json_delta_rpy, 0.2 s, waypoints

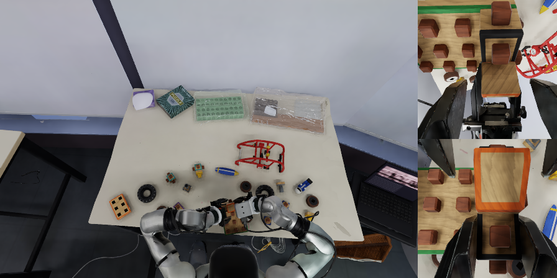R 257 -40 127, 12 64 -76, 91 23 33, 31. L 236 -3 158, 41 -56 -72, 91 23 33, 57. Camera 71 60 1021, 48 2 -88, 4 -100 0

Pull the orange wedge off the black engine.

{"right": {"position": {"x": 0.1, "y": 0.0, "z": 0.0}, "grip": 0.21}, "left": {"position": {"x": 3.0, "y": -3.9, "z": -6.5}, "rotation": {"roll": 0.0, "pitch": 0.3, "yaw": -0.2}, "grip": 0.69}}
